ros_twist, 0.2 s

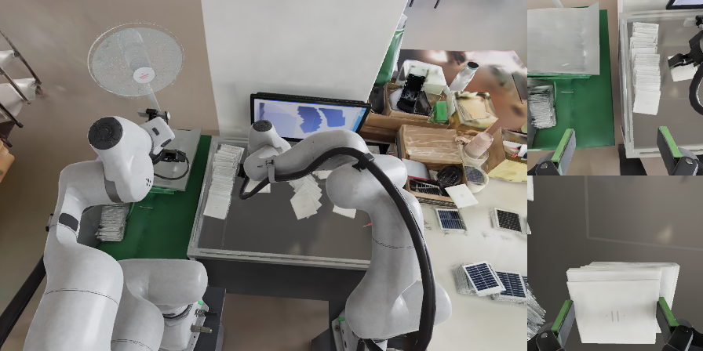R 527 111 19, -4 7 -100, 12 -99 -7, 90. L 349 368 382, 48 1 -88, 1 -100 0, 91. Camera -182 33 1145, 55 3 -83, 10 -99 3

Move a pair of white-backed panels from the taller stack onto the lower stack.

right_twist: {linear: {x: -0.001, y: 0.003, z: -0.004}, angular: {x: -0.08, y: -0.06, z: -0.01}}
right_gripper: {position: 0.090}
left_twist: {linear: {x: 0.000, y: 0.000, z: 0.000}, angular: {x: 0.00, y: 0.00, z: 0.00}}
left_gripper: {position: 0.091}
